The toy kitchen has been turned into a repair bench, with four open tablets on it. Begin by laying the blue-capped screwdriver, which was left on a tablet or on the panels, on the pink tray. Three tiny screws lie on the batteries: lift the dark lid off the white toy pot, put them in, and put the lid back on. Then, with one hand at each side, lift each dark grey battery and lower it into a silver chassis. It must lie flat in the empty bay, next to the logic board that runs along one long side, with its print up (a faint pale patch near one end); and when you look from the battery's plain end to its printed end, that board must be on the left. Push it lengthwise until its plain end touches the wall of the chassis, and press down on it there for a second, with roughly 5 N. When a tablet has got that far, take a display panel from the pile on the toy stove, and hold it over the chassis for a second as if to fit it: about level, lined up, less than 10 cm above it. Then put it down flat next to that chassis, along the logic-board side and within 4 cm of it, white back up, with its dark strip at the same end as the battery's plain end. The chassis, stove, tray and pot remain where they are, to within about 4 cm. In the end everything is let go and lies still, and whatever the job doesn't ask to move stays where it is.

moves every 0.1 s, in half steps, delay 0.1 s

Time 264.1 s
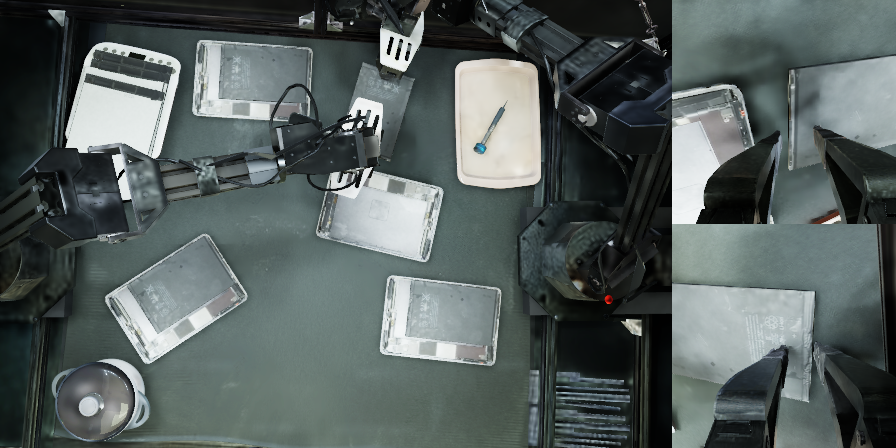C585 R535711329485596476526527593018 L527711295517596524526472592023

R494500483 L494498524
R494498485 L494496524
R494498485 L492496527
R494500483 L492496527
R494500485 L494496524
R494500485 L494496524
R495498487 L494496524
R495498487 L494496524
R495500487 L494496524
R495500487 L494496524
R495500487 L492498525
R495500487 L492496527
R495500487 L492496527
R495500487 L494496524
R487464491503498503500 L500450523503496495500
R481428499506498507500 L506404523504496491500
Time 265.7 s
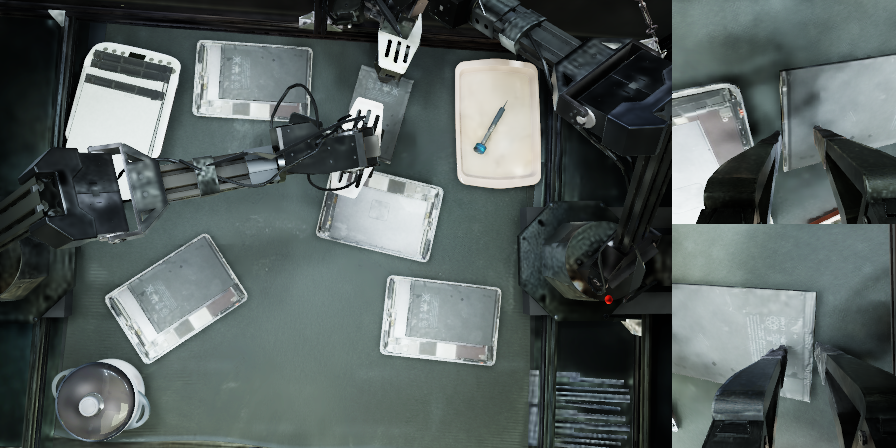C585 R535711328485596476526527593019 L527711295517596524526473592023

R485420481503502505500 L497398528504498493500
R492430469500506502500 L490398532506504490500
R500452452500518502500 L485416520506516490500
R505472439500528502500 L480434511506526492500
